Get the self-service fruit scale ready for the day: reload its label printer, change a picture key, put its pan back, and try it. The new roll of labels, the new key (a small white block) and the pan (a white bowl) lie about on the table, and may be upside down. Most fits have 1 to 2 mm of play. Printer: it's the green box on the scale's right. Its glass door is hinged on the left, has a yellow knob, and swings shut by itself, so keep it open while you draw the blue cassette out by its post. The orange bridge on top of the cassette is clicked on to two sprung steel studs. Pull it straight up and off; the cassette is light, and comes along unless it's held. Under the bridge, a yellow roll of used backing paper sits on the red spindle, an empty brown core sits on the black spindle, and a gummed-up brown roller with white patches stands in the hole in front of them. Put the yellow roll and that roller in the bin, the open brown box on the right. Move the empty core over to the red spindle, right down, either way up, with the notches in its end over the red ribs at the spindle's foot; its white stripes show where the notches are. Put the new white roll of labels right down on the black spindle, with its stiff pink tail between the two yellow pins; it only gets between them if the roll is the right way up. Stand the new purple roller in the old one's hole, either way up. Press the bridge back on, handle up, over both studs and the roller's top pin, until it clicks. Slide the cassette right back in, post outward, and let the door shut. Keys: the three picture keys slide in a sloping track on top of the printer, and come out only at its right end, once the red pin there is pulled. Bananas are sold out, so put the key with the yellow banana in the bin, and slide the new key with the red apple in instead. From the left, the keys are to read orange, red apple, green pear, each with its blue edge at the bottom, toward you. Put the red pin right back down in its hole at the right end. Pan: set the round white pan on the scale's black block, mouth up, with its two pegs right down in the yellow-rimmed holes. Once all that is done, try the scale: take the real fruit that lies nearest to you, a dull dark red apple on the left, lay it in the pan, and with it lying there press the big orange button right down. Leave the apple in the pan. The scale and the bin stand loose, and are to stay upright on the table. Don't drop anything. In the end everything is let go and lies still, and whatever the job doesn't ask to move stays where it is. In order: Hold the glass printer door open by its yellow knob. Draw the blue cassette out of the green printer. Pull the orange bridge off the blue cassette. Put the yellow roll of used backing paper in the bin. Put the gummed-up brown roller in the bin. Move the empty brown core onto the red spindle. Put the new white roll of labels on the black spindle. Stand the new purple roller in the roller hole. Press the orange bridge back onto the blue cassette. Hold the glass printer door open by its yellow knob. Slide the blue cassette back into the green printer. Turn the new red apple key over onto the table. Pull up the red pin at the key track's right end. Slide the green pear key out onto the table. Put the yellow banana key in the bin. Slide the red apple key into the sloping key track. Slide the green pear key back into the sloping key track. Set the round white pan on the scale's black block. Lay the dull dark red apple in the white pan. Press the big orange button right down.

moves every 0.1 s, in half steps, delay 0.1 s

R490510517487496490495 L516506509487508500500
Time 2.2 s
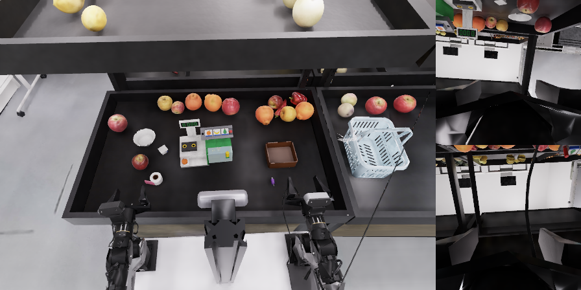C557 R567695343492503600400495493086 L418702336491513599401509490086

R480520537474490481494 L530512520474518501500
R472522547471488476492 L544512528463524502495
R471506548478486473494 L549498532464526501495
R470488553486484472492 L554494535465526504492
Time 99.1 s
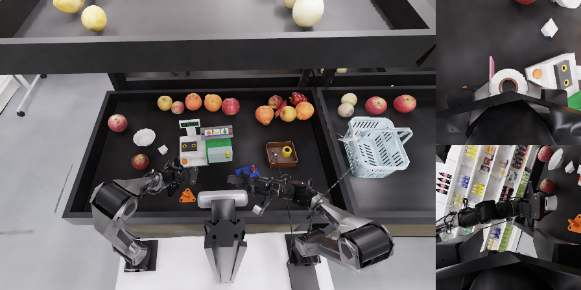C557 R505693339405515527523592530071 L450740365492589545515456589054

R500496503 L571448488522504444490
L572446487520504443490
L574444485519504442490
L575442486517506440490
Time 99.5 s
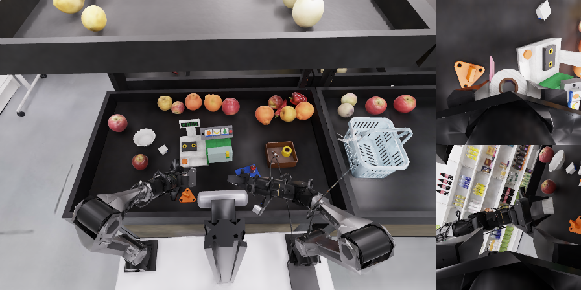C557 R505692340405514528523592530071 L456734362511584553504446584054

L578438486516506439490
L581434486512508437490
L581430486512506434490
L582428484508508433490
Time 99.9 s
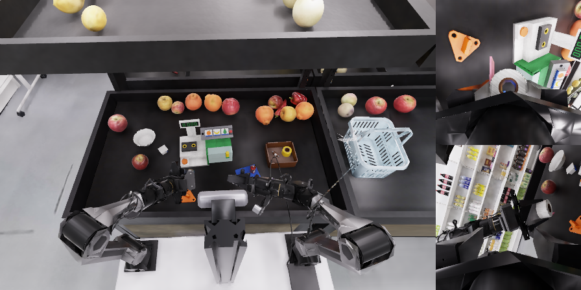C557 R505692340405514528523592530071 L464727357534573559490440580054

L583426482508512433490
L584422481503514432490
L584420478502514431490
L584416475497516430490
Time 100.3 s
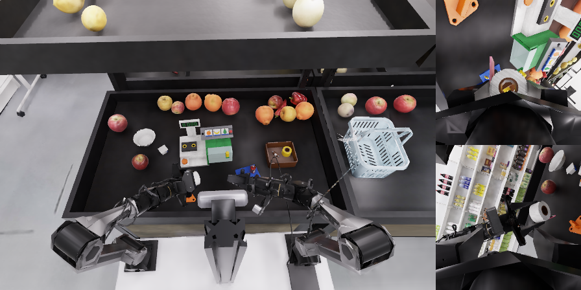C557 R505692340405514528523592530071 L473719353554560558477444579054

L584414475496518432490
L582410474493520432490
L580408473490520433490
L562424481492516447490
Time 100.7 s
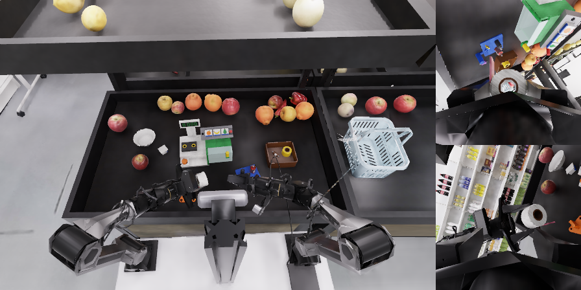C557 R505692340405515528523592530071 L482712348572547552469455584054

L556426485492516451490
L555428486490516453490
L555426486490518453490
L548432493494514458490
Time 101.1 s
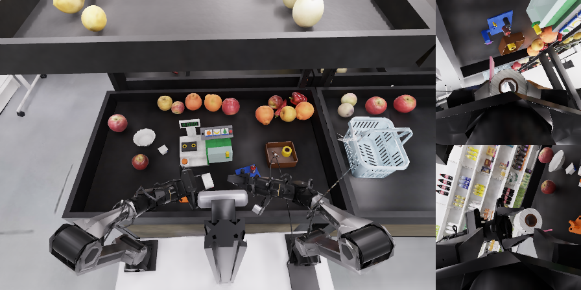C557 R505693340405515528523592530071 L487707345580539545469464588054

L542434497494512461490
L540436497495512464490
L538436499495512464490
L537436498495512464490
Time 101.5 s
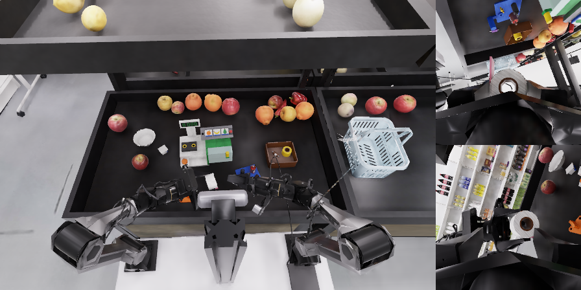C557 R505693340405515528523592530071 L490705343585535540470469590054

L536436499495510464490
L536436499495510464490
L533436500495510464490
L530440500498510466490
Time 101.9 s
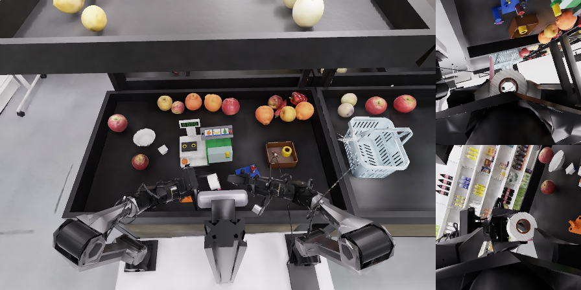C557 R505693340405515528523592530071 L492703342588532537471473592054

L526444502498508469490
L522446507500506473490
L521446508500504473490
L521446508500504473490
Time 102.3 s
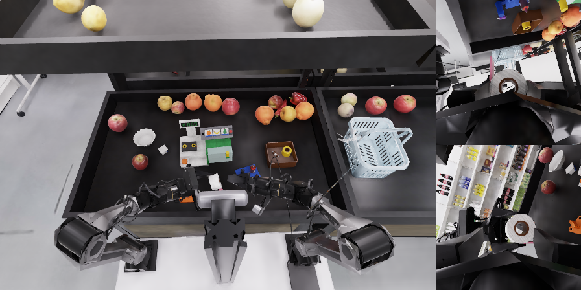C557 R505693340405515528523592530071 L493702342589530534473475593054

L520448507500502473490
L516450505501502476490
L512460501500502480490
L510470497501504486490
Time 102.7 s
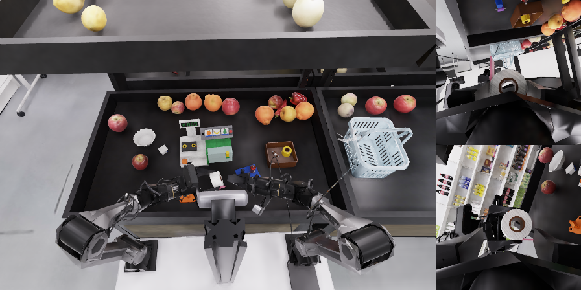C557 R505693340405515528523592530071 L495699343591524534471477593054

L506482495502504491490
L502490497
L501496498
hold
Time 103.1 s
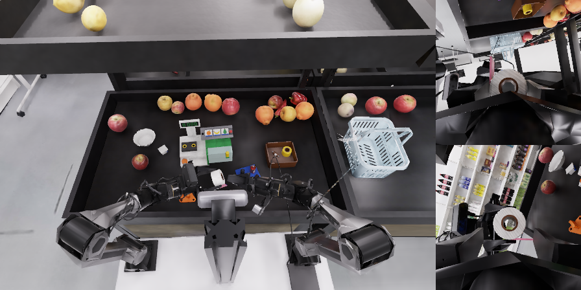C557 R505693340405515528523592530071 L496696343592519533471478593054

hold
hold
R485502504
R468504509501500498500
R462506514
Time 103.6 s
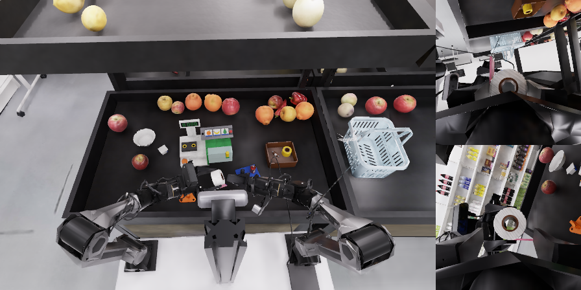C557 R503692340405514528522592531071 L496696343592519533471478593054

R465512516
R470512513501500496500
R481510508
R482508507
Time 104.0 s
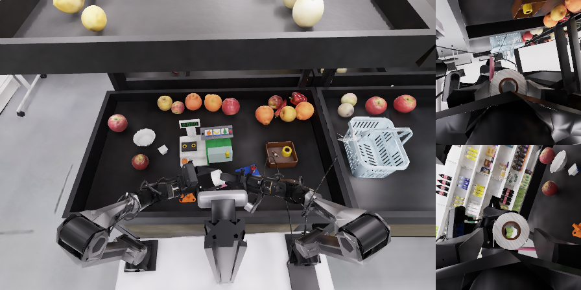C557 R499693342405515528524592531071 L496696343592519533471478593054

R482508504
R481506506
R481506506
R482506504
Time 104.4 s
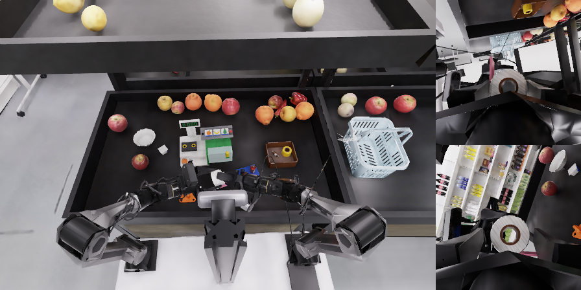C557 R496694343405516528525592530071 L496696343592519533471478593054

R485506504
R490504500
R494502498
R497500498
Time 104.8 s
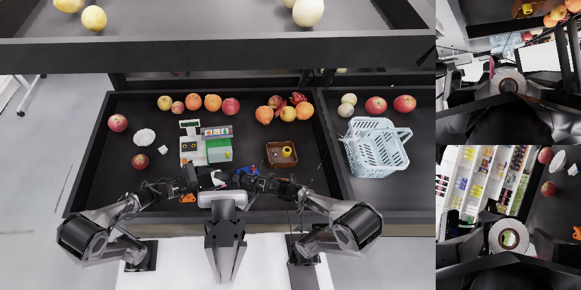C557 R495694344406516529525592530071 L496696343592519533471478593054

R497500498
R497500498
R498502496
R498502496
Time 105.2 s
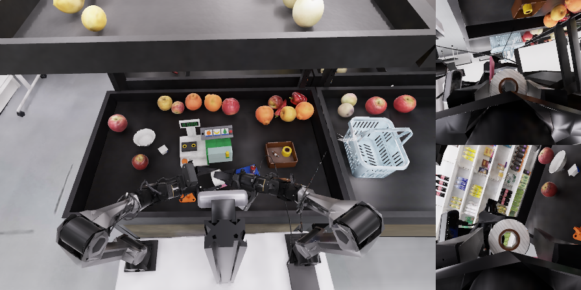C557 R494694344406516529525592530071 L496696343592519533471478593054

hold
hold
hold
R498498499500500500460
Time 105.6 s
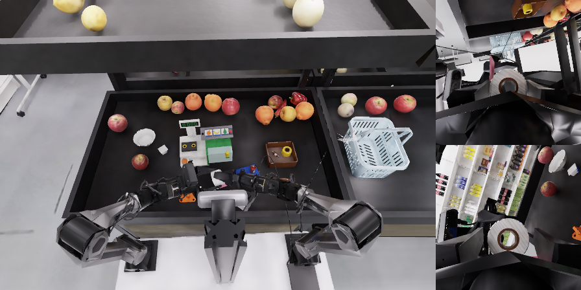C557 R494695344406516528525592531071 L496696343592519533471478593054

R498498499500500500460
R500498500500500500460
R500498500500500500460
R500498500500500500460
